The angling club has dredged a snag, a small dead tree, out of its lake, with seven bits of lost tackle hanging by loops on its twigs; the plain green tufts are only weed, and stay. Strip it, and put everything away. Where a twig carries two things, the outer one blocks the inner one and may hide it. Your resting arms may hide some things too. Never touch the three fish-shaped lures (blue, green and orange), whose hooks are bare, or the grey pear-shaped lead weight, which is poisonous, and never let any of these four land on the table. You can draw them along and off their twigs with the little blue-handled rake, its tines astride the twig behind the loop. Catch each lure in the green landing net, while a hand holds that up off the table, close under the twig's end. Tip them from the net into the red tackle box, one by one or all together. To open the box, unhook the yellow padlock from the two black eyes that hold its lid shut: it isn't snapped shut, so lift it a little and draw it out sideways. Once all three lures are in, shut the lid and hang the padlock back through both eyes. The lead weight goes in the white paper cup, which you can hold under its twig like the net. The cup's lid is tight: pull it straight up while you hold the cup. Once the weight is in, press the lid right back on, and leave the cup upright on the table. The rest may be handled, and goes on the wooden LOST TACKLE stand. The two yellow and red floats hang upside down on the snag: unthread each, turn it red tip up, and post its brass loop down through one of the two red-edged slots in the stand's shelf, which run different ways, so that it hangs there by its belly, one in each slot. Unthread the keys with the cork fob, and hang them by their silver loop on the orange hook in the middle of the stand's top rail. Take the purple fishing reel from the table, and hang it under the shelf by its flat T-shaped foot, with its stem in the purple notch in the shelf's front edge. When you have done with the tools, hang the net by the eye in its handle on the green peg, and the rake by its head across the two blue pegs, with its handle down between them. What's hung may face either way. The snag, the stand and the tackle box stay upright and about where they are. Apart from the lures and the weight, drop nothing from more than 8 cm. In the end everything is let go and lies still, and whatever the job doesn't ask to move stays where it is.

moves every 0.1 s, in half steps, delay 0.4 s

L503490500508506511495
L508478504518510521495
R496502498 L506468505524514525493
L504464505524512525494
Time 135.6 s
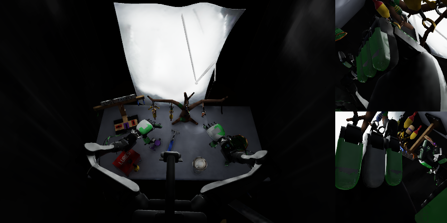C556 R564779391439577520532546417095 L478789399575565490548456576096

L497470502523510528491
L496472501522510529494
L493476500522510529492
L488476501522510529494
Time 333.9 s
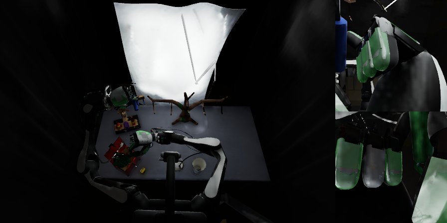C556 R448759352462518409568572486022 L449722419563576517574435516019

R505500514488500507490
R504500512488498507490
R502498506491498504490
R500496500
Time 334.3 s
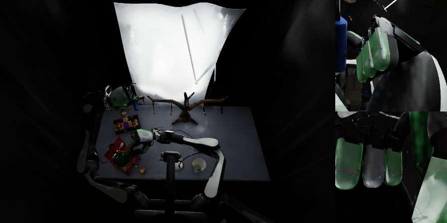C556 R449759354462511408567572481022 L449722419563576517574435516019

R502494496
R502494496
R502494496
R502494496
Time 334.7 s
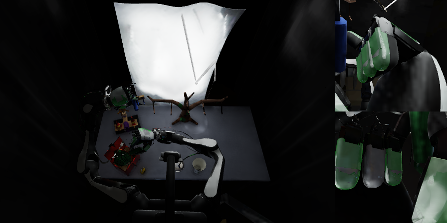C556 R449760356461504408565572476022 L449722419563576517574435516019

R502494496
R500496497
hold
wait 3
R510474500
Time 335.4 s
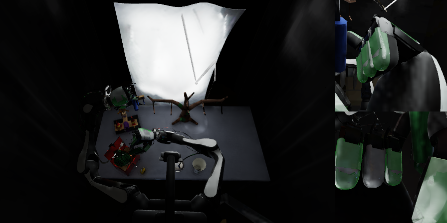C556 R449759356462503408565572476022 L449722419563576517574435516019

R520450500
R526450498512500489490
R527468500520500477490
R520488500516502481490
R517498502516508481490
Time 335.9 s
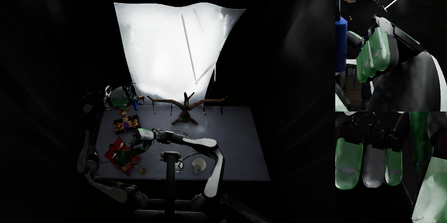C556 R449757355463503407565572476022 L449722419563576517574435516019

R514502502520510473490
R515500504524514472490
R514494509526518475490
R514500509525522476490
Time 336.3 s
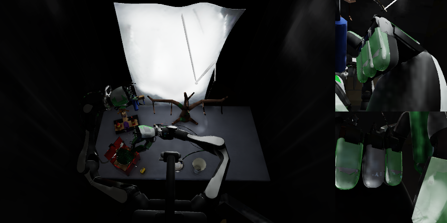C556 R453752355463516408573566482022 L449722419563576517574435516019

R513502510524524479490
R509500506515516486490
R506500501506508495490
hold
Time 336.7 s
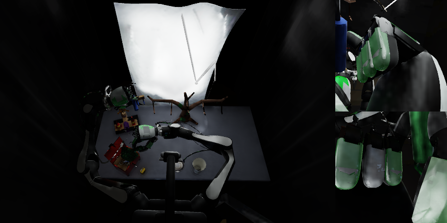C556 R455752357459535416582555483022 L449722419563576517574435516019

hold
R502500496
hold
hold
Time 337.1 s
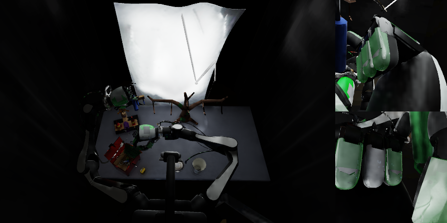C556 R456752358454545423584551480022 L449722419563576517574435516019

hold
hold
R503504508510510493490
R505506514519520486490
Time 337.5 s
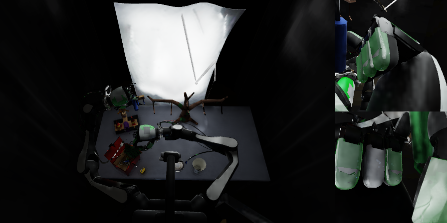C556 R456752358454545423584550480022 L449722419563576517574435516019

R508508517524528482490
R509512516522528483490
R512520516518528481490
R513526518517528480490
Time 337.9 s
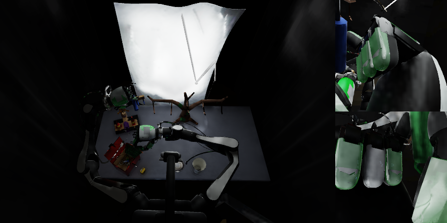C556 R457753359453550427585548478022 L449722419563576517574435516019

R516530521519528478490
R517536520518526477490
R520542523519524476490
R520546530524524472490
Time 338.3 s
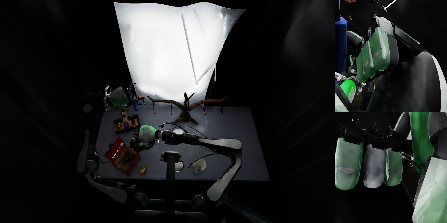C556 R458757363448566446585542469022 L449722419563576517574435516019

R523552528516522471490
R521554522513520470490
R522556523513518470490
R522556526514518469490
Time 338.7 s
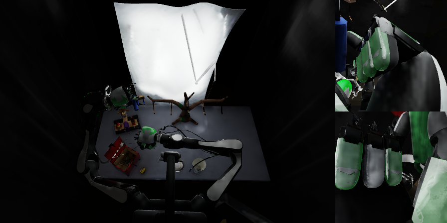C556 R463764369452580464585532458022 L449722419563576517574435516019

R524554529515518466490
R524554532515516466490
R525554536515518466490
R526554538515518466490
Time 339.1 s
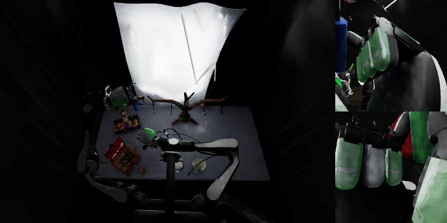C556 R468774374465591478583519448022 L449722419563576517574435516019

R525550536514518465490
R524548535514518465490
R522546533515518466490
R521546532515516466490
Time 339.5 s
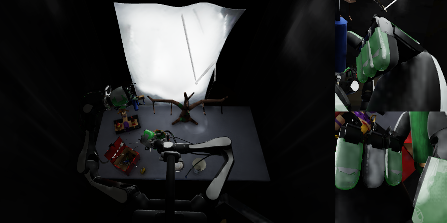C556 R474785379486598490580506441022 L449722419563576517574435516019

R522542529515518466490
R520540527516518468490
R518536524518518467490
R517532522520518467490
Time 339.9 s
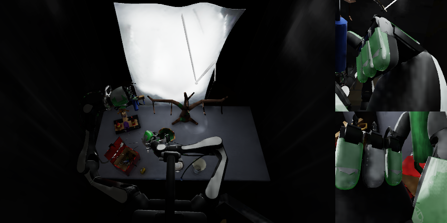C556 R479794385508600499573493432022 L449722419563576517574435516019

R515530516519520468490
R512528513520520470490
R509528508521520472490
R506526505522518476490
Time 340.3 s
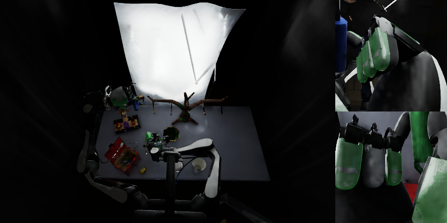C556 R485802389531595506562485423022 L449722419563576517574435516019

R502520503517512482490
R500514503510506490490
R499510506506502495490
R502508506
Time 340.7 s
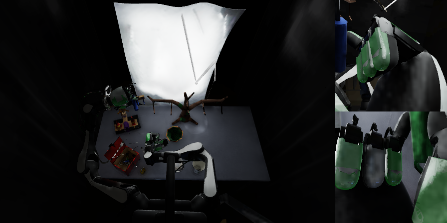C556 R488808391549586512549484414022 L449722419563576517574435516019

R504510505
R501512504
R499512506
R499506506
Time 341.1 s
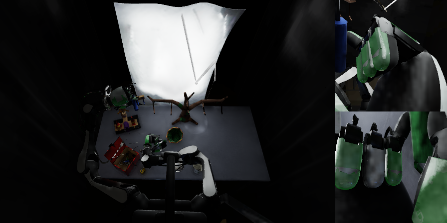C556 R488811391554583515545486412022 L449722419563576517574435516019

R501500504
R501496504
R501496504
R501496504
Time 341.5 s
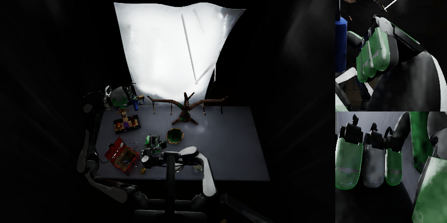C556 R488814391554583514545486412022 L449722419563576517574435516019

R501496504
R501498504
hold
hold
hold
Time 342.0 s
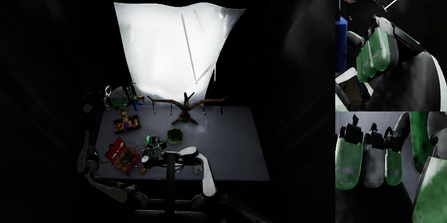C556 R488814391555582515545486412022 L449722419563576517574435516019

hold
R500500500500502500536
R502500499500502500536
R500500500500500500528
R499500498500500500517
R499502498498500501511
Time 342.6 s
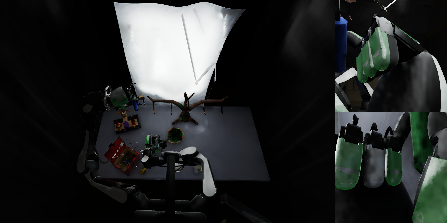C556 R488814392555582515545487412023 L449722419563576517574435516019

R499502498498500501508
R499502498498500501506
R499502498498500501505
R499502498498498501505
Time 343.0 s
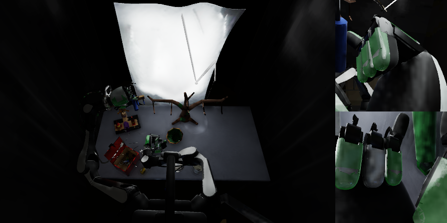C556 R488813392555582516544487411045 L449722419563576517574435516019

R499502498498498501505
hold
R498502497
R498502497
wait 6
R501484502
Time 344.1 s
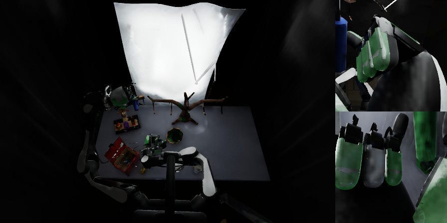C556 R488813392555582516545487412047 L449722419563576517574435516019

R504468505
R506454508
R509450508
R484446505498498511506
R458440504495494526506
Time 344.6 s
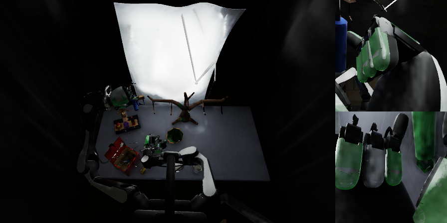C556 R488812392554583515545486412047 L449722419563576517574435516019

R440440500494490535508
R434444499492488536508
R440456493488490534509
R440462490485490534508
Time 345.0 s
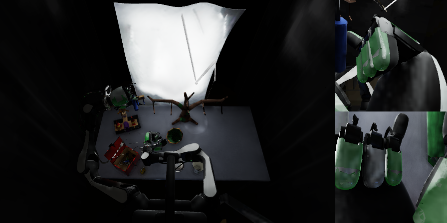C556 R486803393550585514546488412048 L449722419563576517574435516019

R439464489484492532509
R437464490483492530508
R438468487480492530509
R438472487478494531508
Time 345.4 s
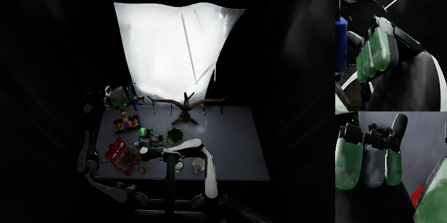C556 R474793392527596511554495416052 L449722419563576517574435516019

R440474487477498530509
R440474490476500528508
R442476496474502525509
R440478497474504525508
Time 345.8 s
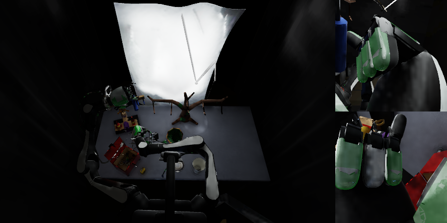C556 R461787389505600499560496420057 L449722419563576517574435516019

R438478497474508525509
R440480500472510523508
R441478504471512522509
R442478506470514520508
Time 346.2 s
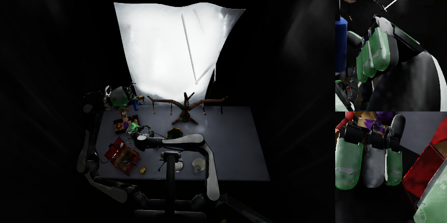C556 R450782387486597482560494421062 L449722419563576517574435516019

R442478506472518519507
R444478505472520516506
R446476501471520512505
R446474495470520510500
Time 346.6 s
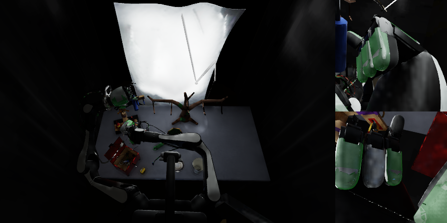C556 R439778386470588464557487419066 L449722419563576517574435516019

R450470483469520508500
R454468469467520502500
R468478464475514496500
R479486466484508495500
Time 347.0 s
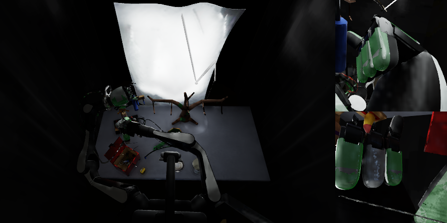C556 R429774386456576452549476416068 L449722419563576517574435516019

R488494471491504494500
R494498479492504496500
R498498484492502496500
R498496487494502495500
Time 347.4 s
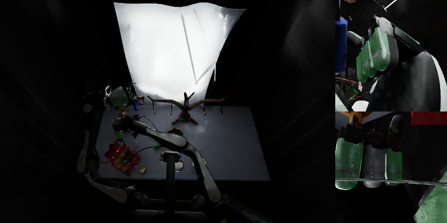C556 R422769380449566444540461417068 L449722419563576517574435516019

R496496488495502496500
R495496486495502496500
R495498486495502496500
R498498494
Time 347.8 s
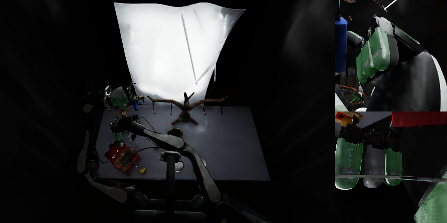C556 R421768376450564441538455419068 L449722419563576517574435516019

hold
hold
hold
hold
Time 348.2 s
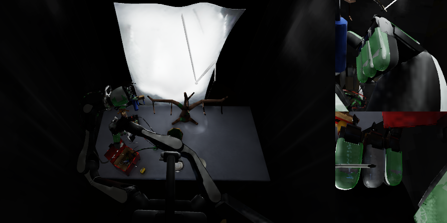C556 R420768373451563439537452420068 L449722419563576517574435516019

hold
hold
hold
R510498493
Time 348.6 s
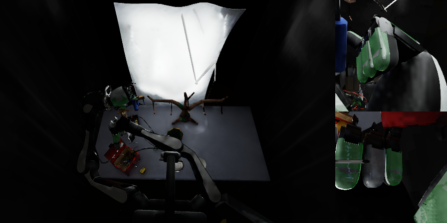C556 R420767373451563439537452420068 L449722419563576517574435516019

R519496488
R527496482
R532496486
R534494489498498501500
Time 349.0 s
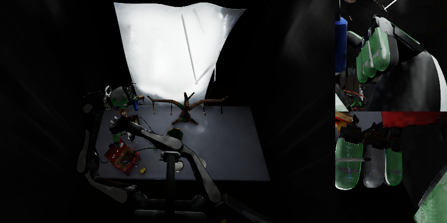C556 R420767373451563440536452420068 L449722419563576517574435516019

R536494488
R536494488496498498500
R538496487
R539498486
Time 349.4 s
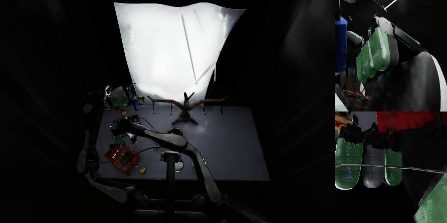C556 R423766370450562439537452421069 L449722419563576517574435516019

R541500484499498498500
R542504483497498500500
R544506482496498498500
R548514481
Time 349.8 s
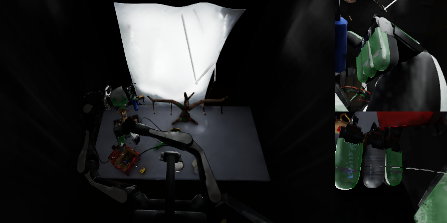C556 R429765367451561438538450422069 L449722419563576517574435516019

R552520479496498498500
R555528476494496499500
R556538475493496498500
R553548478493498498500
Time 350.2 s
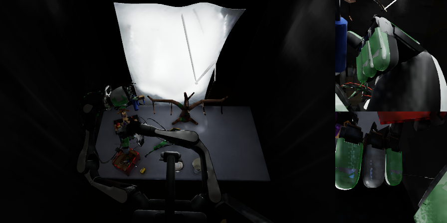C556 R435765364451560436539449423069 L449722419563576517574435516019

R549552478496498498500
R532536486
R526534488496498498500
R522534489
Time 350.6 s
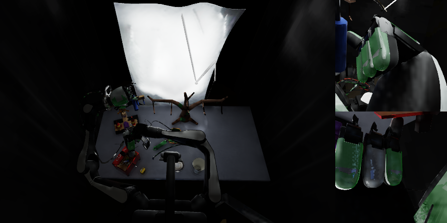C556 R443770360452558434540447425069 L449722419563576517574435516019

R517528492
R515528494
R511526494497498500500
R510526493
